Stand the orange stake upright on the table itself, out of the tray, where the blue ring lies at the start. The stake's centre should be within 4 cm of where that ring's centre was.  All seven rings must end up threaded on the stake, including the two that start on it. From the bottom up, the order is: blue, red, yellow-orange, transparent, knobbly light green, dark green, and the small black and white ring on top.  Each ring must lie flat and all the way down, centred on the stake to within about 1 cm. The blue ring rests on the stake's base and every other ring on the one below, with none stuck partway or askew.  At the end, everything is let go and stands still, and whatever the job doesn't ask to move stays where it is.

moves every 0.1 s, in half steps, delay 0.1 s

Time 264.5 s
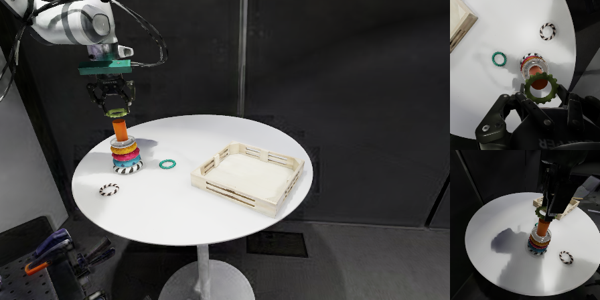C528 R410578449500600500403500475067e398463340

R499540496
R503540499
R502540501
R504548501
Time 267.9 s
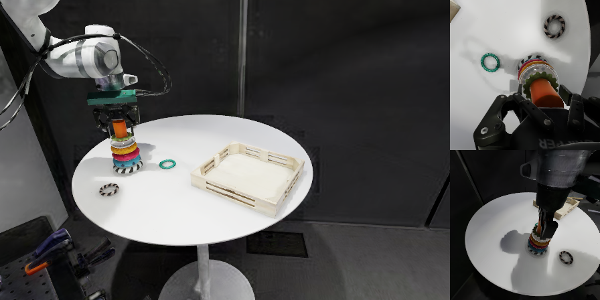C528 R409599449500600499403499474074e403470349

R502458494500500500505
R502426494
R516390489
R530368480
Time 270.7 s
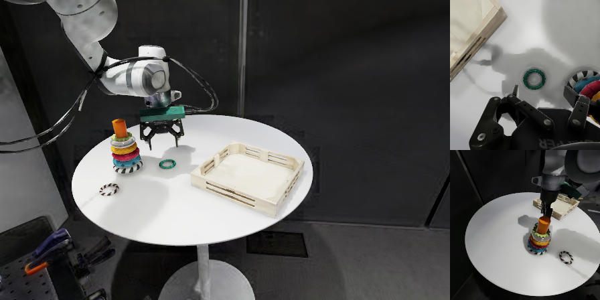C528 R445613450500600499403500475088e417482355

R506534513
R506532513
R506530513
R506528513
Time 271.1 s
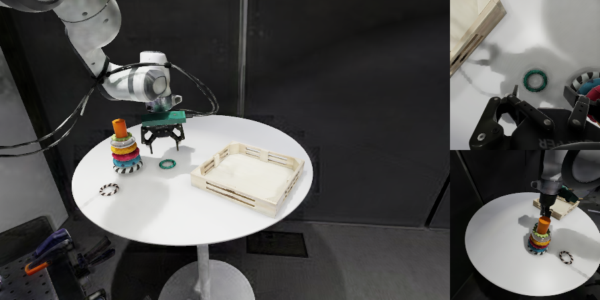C528 R445617451500600499403500475088e418485357

R507528511
R507524511
R507518511
R505514510
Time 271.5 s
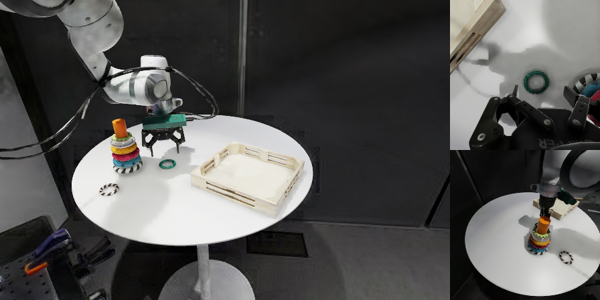C528 R445619451500600499403500475088e419486358

R505510510
R505510510
R505508510
R506510508
R506510508
R506510508
R506510508
R506510508
R504510508
R503506505
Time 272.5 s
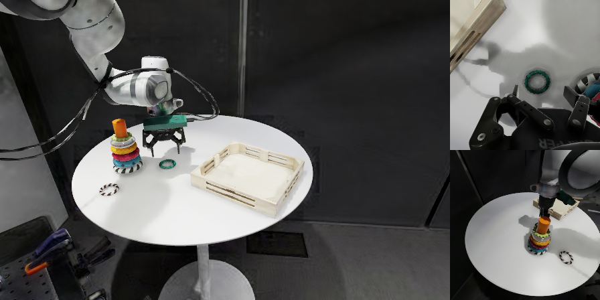C528 R446620452500600499403500475088e419487358

R501504503
hold
hold
R501496498
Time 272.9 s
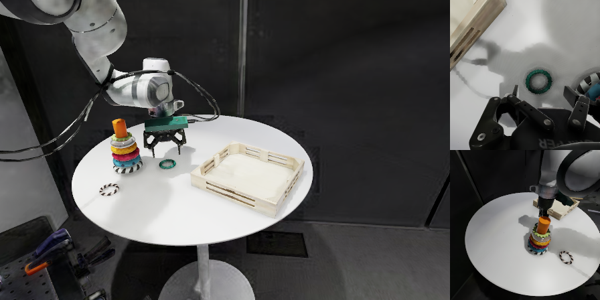C528 R446621453500600500403500475088e420488359

R499496497
R499496496
R499496496
R499496496
R499496496
R499496496
R499510496
R499522497
R497530497
R498526499
R499524504
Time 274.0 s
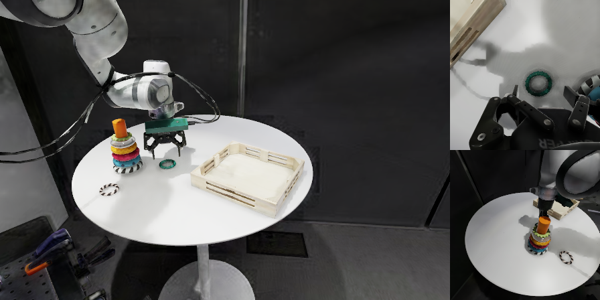C528 R446623452499600499403499474088e420489359

R500520506
R502520507
R502518507
R500518506
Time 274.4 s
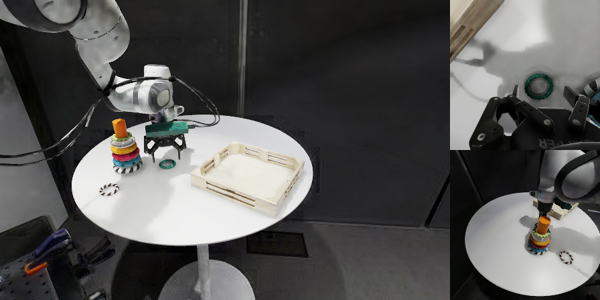C528 R446626452499600498404499473088e420491361

R501518504
R501514504
R501510504
R501506504
